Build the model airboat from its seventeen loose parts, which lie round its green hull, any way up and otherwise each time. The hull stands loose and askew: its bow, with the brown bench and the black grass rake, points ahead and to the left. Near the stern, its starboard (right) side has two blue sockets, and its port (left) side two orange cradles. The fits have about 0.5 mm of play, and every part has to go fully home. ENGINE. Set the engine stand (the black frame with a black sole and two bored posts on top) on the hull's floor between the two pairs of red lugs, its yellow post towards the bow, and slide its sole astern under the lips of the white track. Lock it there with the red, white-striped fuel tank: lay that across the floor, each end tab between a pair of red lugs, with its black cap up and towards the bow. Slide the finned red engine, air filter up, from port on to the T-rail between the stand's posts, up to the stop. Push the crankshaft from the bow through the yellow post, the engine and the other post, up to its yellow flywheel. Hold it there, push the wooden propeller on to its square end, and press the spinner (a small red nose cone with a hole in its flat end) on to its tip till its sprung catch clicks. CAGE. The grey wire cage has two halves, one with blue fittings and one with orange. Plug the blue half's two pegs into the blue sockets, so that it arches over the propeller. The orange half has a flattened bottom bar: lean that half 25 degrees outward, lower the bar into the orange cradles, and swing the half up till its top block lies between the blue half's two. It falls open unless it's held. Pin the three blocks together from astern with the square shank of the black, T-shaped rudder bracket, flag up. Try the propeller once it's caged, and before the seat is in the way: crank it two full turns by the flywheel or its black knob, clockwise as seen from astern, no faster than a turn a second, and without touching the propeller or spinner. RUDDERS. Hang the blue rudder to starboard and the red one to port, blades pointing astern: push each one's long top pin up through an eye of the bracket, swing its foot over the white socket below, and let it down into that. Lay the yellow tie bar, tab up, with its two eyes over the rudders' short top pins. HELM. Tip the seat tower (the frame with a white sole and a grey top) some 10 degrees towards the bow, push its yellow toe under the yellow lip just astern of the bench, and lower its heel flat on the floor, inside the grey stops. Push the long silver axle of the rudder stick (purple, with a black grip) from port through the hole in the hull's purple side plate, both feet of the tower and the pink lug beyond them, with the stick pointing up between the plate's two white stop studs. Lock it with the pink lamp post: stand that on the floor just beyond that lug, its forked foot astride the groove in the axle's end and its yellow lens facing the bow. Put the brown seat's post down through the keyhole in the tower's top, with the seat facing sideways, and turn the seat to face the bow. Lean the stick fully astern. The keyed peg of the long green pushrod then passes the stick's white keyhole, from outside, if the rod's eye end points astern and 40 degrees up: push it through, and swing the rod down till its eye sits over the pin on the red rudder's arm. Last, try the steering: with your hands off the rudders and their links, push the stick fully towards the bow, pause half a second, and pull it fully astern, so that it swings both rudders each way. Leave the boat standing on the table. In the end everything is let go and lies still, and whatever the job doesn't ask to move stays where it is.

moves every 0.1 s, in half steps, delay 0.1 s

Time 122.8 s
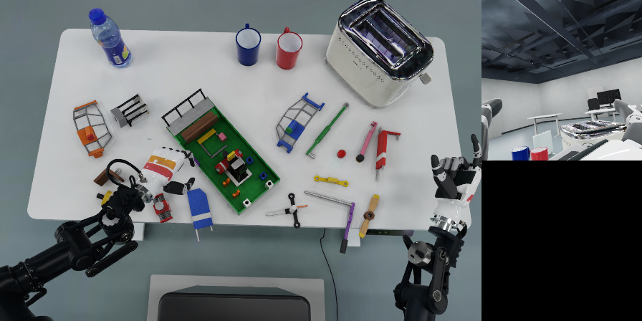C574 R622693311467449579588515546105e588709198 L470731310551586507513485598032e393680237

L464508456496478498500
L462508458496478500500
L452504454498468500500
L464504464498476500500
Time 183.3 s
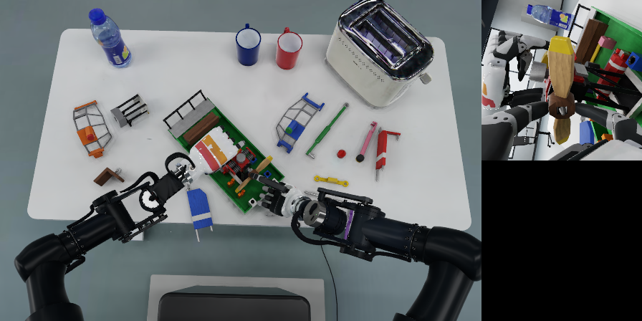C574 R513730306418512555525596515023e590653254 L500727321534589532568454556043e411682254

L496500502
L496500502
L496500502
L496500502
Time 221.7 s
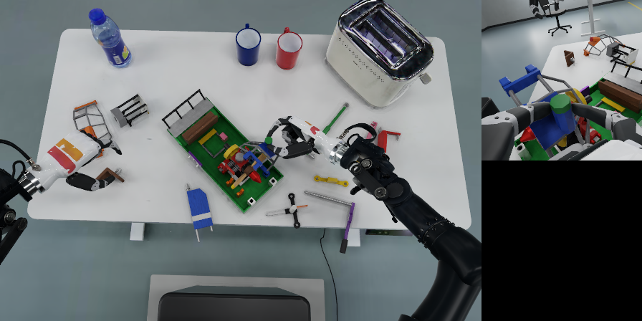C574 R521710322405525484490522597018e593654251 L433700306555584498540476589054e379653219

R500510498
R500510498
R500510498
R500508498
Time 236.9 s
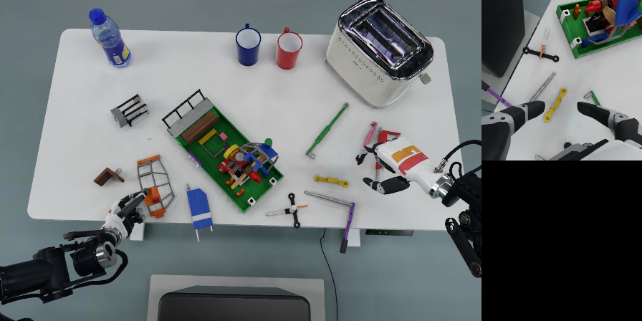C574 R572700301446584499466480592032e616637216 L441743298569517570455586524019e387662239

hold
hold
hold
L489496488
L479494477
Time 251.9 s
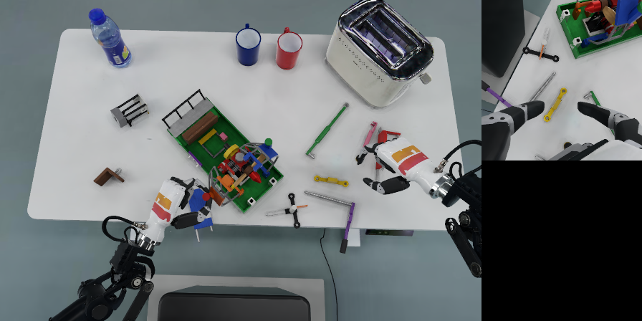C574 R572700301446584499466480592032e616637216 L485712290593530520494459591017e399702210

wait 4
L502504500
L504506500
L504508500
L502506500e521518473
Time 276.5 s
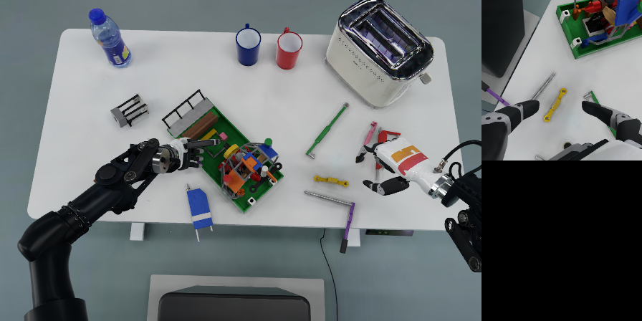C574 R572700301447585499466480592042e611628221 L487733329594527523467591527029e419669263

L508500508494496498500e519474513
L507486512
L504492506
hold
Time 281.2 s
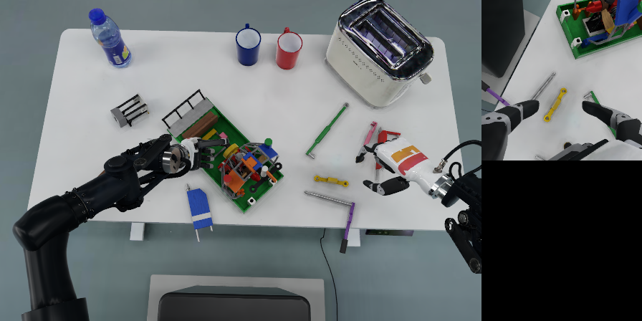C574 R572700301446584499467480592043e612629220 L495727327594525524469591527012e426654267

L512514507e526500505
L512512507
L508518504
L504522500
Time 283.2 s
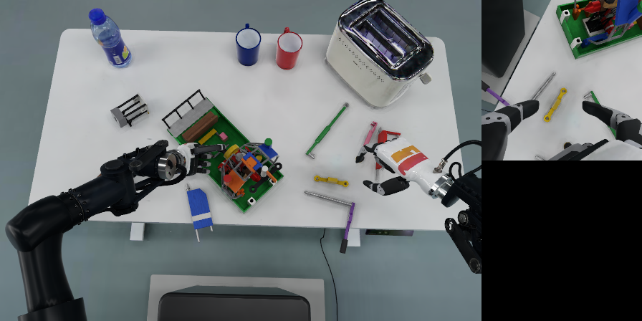C574 R572700301446584499467480592043e612629220 L492728324594525523469591527012e425651266

L517492513
L517496515
L517504513
L517508511
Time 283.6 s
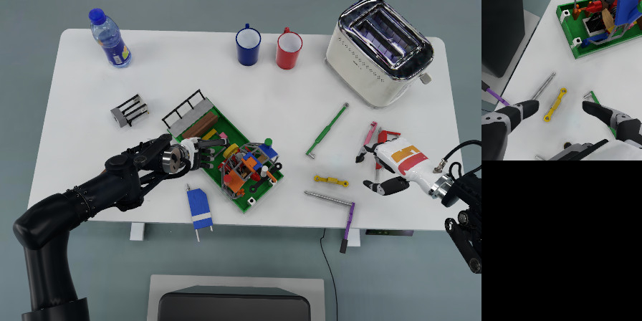C574 R572700301446584499467480592043e612629220 L495727327594525523469591527012e427651267

L514514507
L510518506
L506522502e518508503
L502524500e514506501
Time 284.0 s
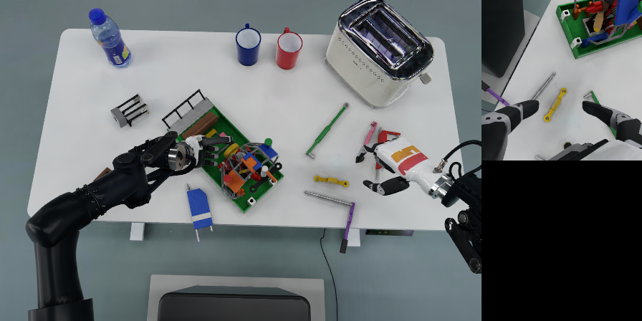C574 R572700301446584499467480592043e612629220 L497730328594525524469591527012e431653268

L502518496
L498516494
L489518488
L487516489
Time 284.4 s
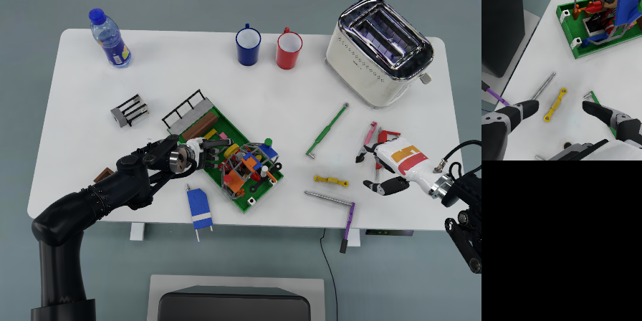C574 R572700301446584499467480592043e612629220 L497733328594524523470591527012e431654268

L488510493
L490506492
L488502493
L486502491
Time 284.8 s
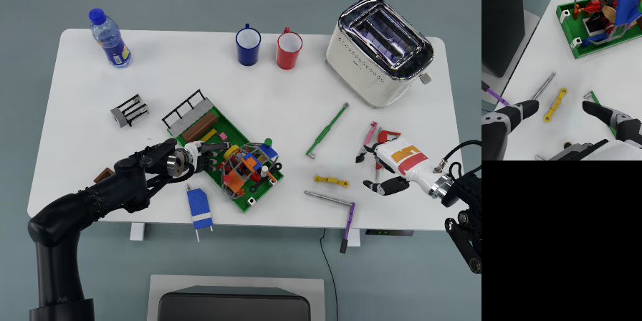C574 R572700301446584499467480592043e612629220 L495734326594524523470591527012e430654268

L490502494
L490498494
L490494494
L492496496
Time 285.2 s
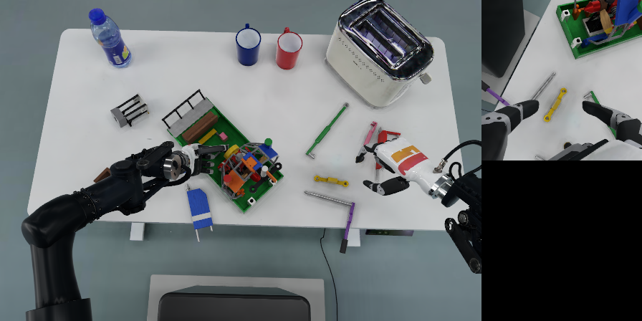C574 R572700301446584499467480592043e612629220 L494734325594524523470591527012e428654267

L496498500
hold
hold
hold
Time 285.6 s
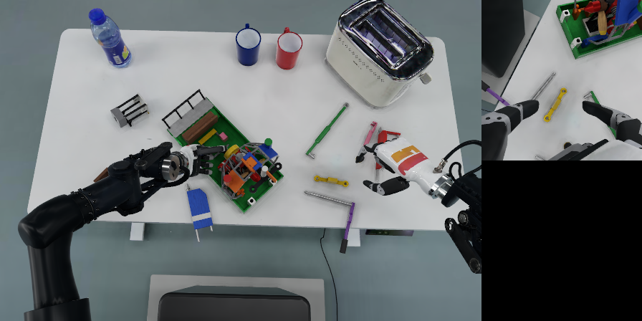C574 R572700301446584499467480592043e612629220 L493734324594524523470591527012e427653267

hold
L498500500500500500524
L498500500500500500524
L498500500500500500515
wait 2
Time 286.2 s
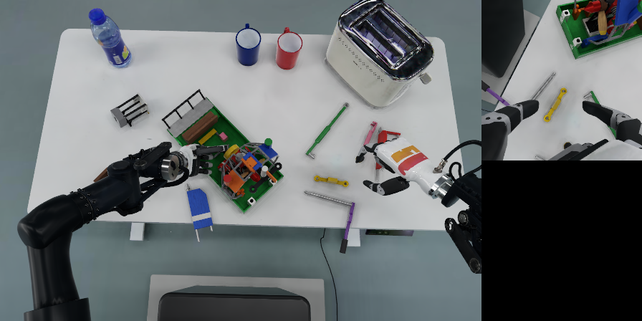C574 R572700301446584499467480592043e612629220 L493734324594524523470591527026e427653267

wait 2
L486498507
L473494513
L463490518502502502500
L463486518506504502500
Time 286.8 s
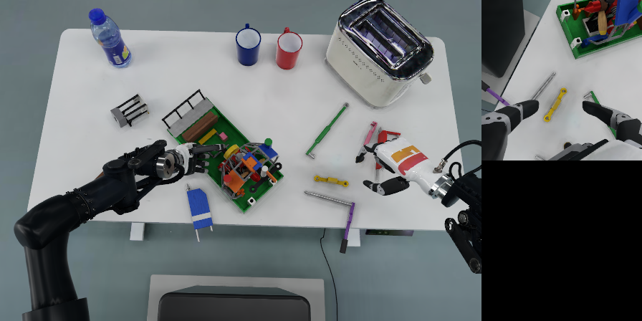C574 R572700301446584499467480592043e612629220 L490733325594525522470591527026e425652267

L474478505514514505537
L486474491520524509537
L495468482522528509521
L495468482522528509505
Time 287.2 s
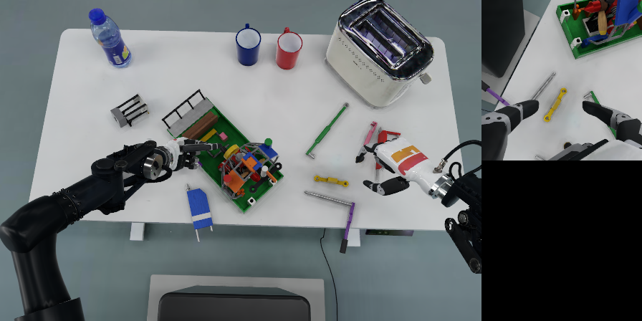C574 R572700301446584499467480592043e612629220 L485729325595528513470586541058e422649265

L495468482522528509500
L497468484522528507500
L497470484522528507500
L495472482522528509500
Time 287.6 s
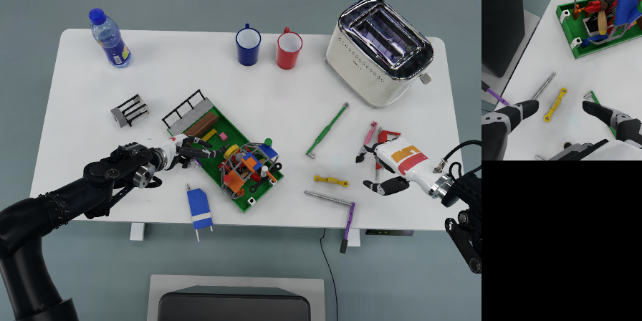C574 R572700301446584499467480592043e612629220 L484723321594534495476575562059e418642263

L495472482522528509500e479482487
L497472482522528509500e477486487
L495478482520528507500
L495480482520528507500
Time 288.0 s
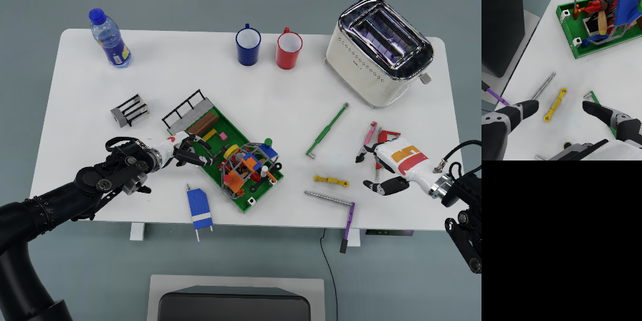C574 R572700301446584499467480592043e612629220 L484719318589542483485564576059e415639261

L493482482522528509500
L497482482522528509500
L497484482522528509500
L497486482522528509500
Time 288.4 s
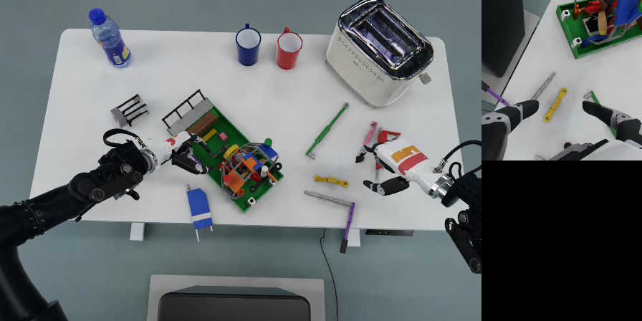C574 R572700301446584499467480592043e612629220 L483716313580553471500548588059e413635259

L497488482522528507500
L497490482522528507500
L495492482520528509500
L497492482522528509500
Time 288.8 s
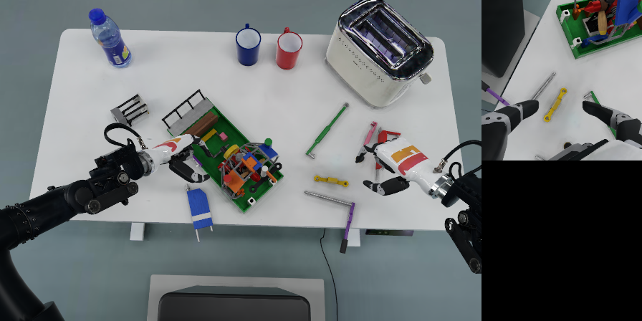C574 R572700301446584499467480592043e612629220 L482714310571561465514536592059e412633258

L497492482522528509500e486498491
L497494482522528509500e486500491
L493496482520526507500
L495498480520526507500
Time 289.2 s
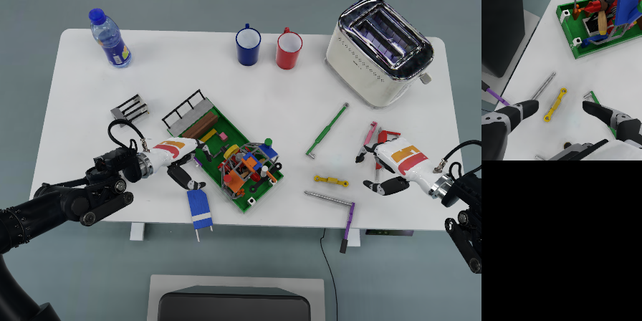C574 R572700301446584499467480592043e612629220 L482713305557573462534521592059e411632256

L497494482522528509500
L497494482522528509500
L497492482522528509500
L497494482522528509500
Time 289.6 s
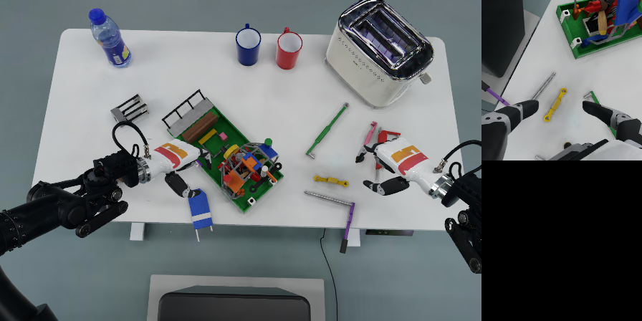C574 R572700301446584499467480592043e612629220 L481713301545581464549511586060e410630255

L499492482522528507500
L499492482522528507500
L497494482522528509500
L497494482522530509500e492494492
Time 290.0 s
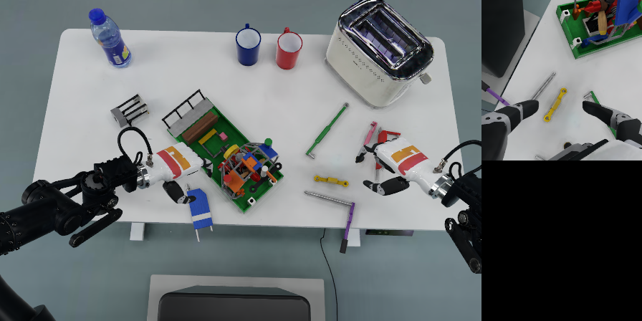C574 R572700301446584499467480592043e612629220 L480712296531590470568501573060e410627254

L499492482522530509500e490496490
L497494482520526507500
L497496482520526507500
L497496482522528509500
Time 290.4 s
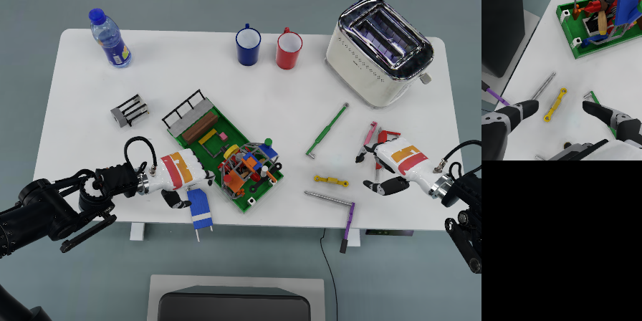C574 R572700301446584499467480592043e612629220 L480711292519596480582496557060e409626253

L497500480522530509500
L499502480522530509500
L499512482522528509500
L501520480522528509500
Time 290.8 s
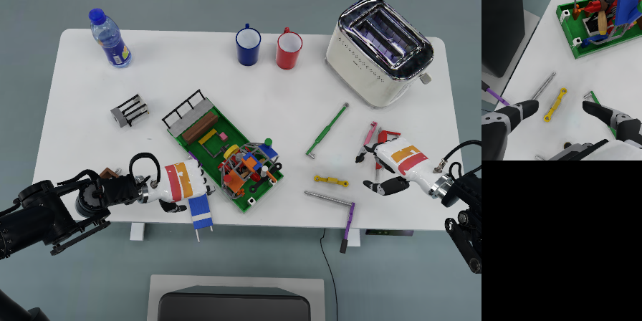C574 R572700301446584499467480592043e612629220 L479712288510599491592494540060e410625252

L499544480518526507500e497528514
L501562482514522505500e493548522
L495556486506512504500
L500558490
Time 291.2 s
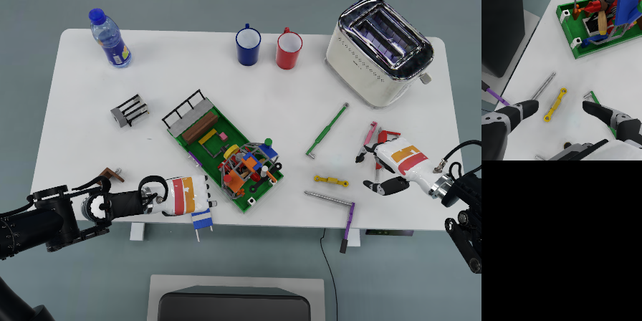C574 R572700301446584499467480592043e612629220 L478722284504600504598495522060e410630255

L502566498
L502574494e493568520
L502552492e482556507
L494546492
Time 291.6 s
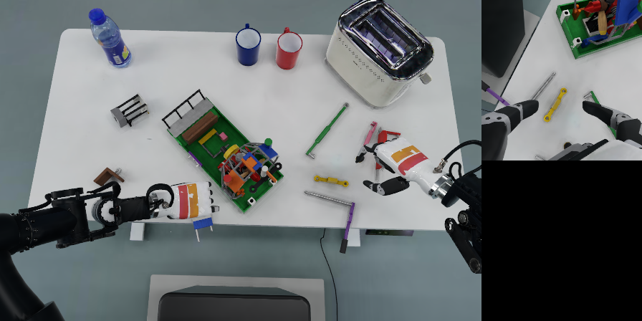C574 R572700301446584499467480592043e612629220 L479733284504600505598495520060e411639259

L496540498
L502536498
L504530496e492536500
L504524498e486536497
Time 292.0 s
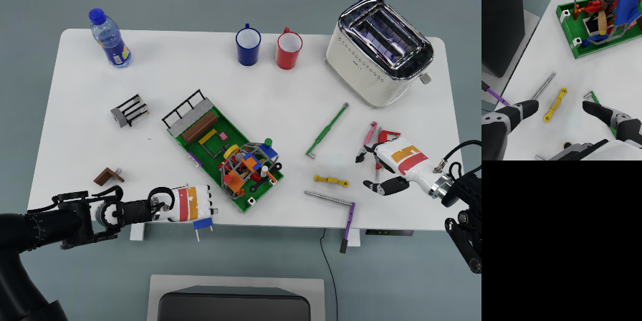C574 R572700301446584499467480592043e612629220 L479739284504600505598495520060e410645260

L494526496
L496520498
L502514498
L504514498
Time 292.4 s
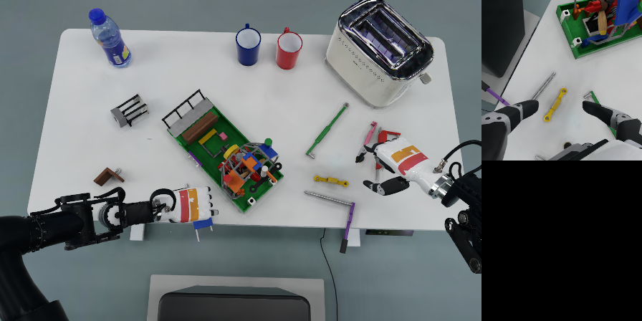C574 R572700301446584499467480592043e612629220 L478742284504600504598496521060e408649259

L504514498e492522496
L502512500e488522495
L496512496
L496506498
